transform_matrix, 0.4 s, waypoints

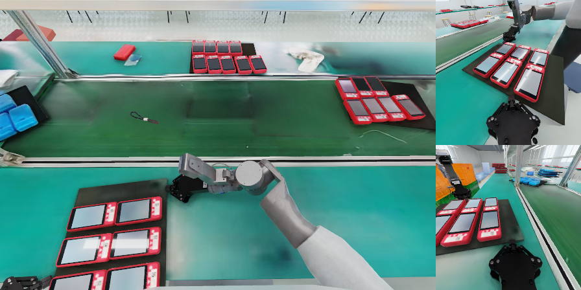R 312 165 10, 3 92 -39, 100 -4 0, 0. L 87 414 10, 54 -70 -47, -79 -61 -1, 0. Camera 103 21 560, 56 -1 -83, -1 -100 1
right matrix: 0.016 0.999 0.032 0.312 0.395 -0.036 0.918 0.165 0.919 -0.002 -0.395 0.010; gripper: 0.000
left matrix: 0.283 -0.792 0.541 0.087 -0.377 -0.611 -0.696 0.414 0.882 -0.007 -0.472 0.010; gripper: 0.000

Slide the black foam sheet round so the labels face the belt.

right matrix: 0.007 1.000 0.009 0.323 0.396 -0.011 0.918 0.184 0.918 -0.003 -0.396 0.011
left matrix: 0.278 -0.803 0.527 0.071 -0.375 -0.596 -0.710 0.401 0.884 0.000 -0.467 0.010
